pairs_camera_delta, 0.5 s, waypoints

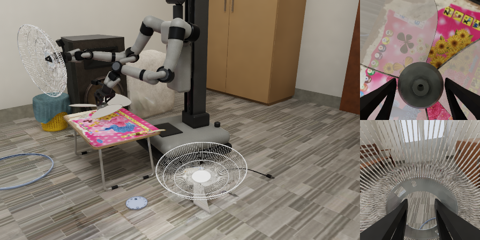R -775 -360 1871, -64 25 -73, -76 -11 64, 38. L -467 -104 1898, -41 73 55, 52 -31 79, 69. Base. Camera 968, 0 -94 -34

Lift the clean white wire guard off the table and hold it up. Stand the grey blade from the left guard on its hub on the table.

R: position x=+1 y=-1 z=-1 rotation rx=-0.1 ry=-0.2 rz=+0.1 grip=+19 | L: position x=-15 y=+8 z=+73 rotation rx=-0.1 ry=+4.9 rz=+2.1 grip=-14 | base forward=+0 left=+0 turn_left=-0.1
